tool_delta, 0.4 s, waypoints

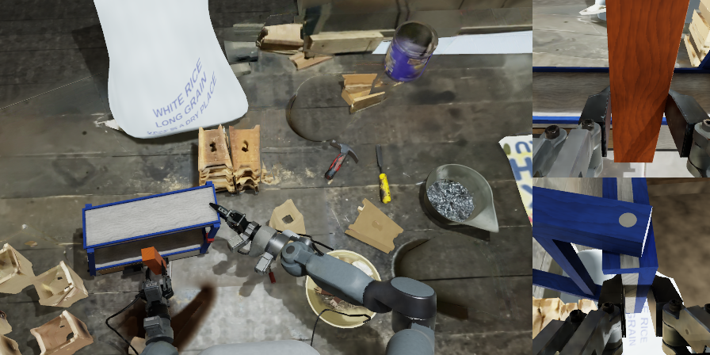R -149 1216 482, -84 0 55, 0 -100 0, 16. L -329 1339 339, -20 27 94, 98 0 21, 36. Camera 1494, 1 90 43, 100 -1 0

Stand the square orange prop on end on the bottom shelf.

R500500500500500500486 L518499567500500501484
